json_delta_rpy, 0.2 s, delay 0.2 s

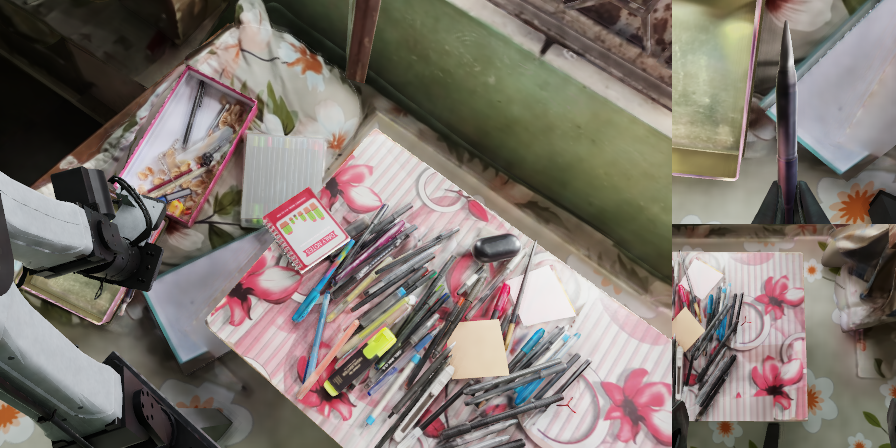R 274 -276 418, 45 0 -89, 0 -100 0, 98. L 129 445 7, 5 19 -98, 42 -90 -15, 8. Camera 161 77 774, 26 21 -94, 62 -78 0

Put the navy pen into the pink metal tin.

{"left": {"position": {"x": -13.3, "y": 20.2, "z": -13.8}, "rotation": {"roll": 1.4, "pitch": -0.4, "yaw": -2.9}, "grip": 0.05}}
